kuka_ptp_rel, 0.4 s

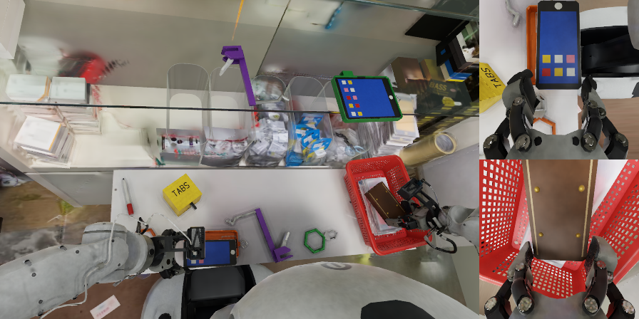R joints -28 9 -8 -98 -21 -23 22, 257 -495 61, 28 23 -93, 50 -87 -6, 81. L joints 46 -17 3 -118 66 -22 -6, 177 155 64, -1 -66 -75, -100 0 0, 67. Camera 139 197 855, 34 -23 -91, -7 -97 22

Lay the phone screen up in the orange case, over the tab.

R: PTP_REL {A1 -0.01, A2 -0.16, A3 0.06, A4 0.23, A5 0.09, A6 -0.17, A7 0.06}
R: GRIP(94.2)
L: PTP_REL {A1 -1.45, A2 -2.39, A3 -0.90, A4 2.96, A5 -1.96, A6 -2.18, A7 -0.94}
L: GRIP(50.4)
